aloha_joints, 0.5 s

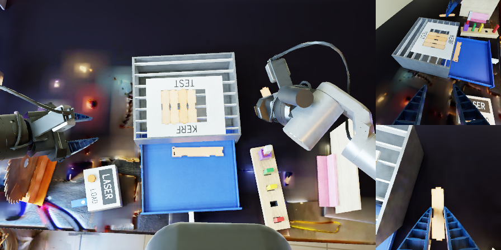R joints -49 -57 57 -94 -52 56 -59, 465 -198 93, 38 15 -91, 36 -93 0, 20. L joints -13 74 -24 -97 -55 -50 -9, 364 226 187, 28 -75 -60, -94 -34 0, 45. Camera 134 2 1142, 25 1 -97, 2 -100 0
[-0.228, 1.283, -0.412, -1.698, -0.956, -0.876, -0.161, 0.45, -0.860, -0.991, 0.988, -1.640, -0.904, 0.977, -1.023, 0.20]

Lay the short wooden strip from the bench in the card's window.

[-0.228, 1.283, -0.412, -1.698, -0.956, -0.876, -0.161, 0.45, -0.966, -0.824, 0.990, -1.753, -0.749, 1.249, -0.680, 0.13]
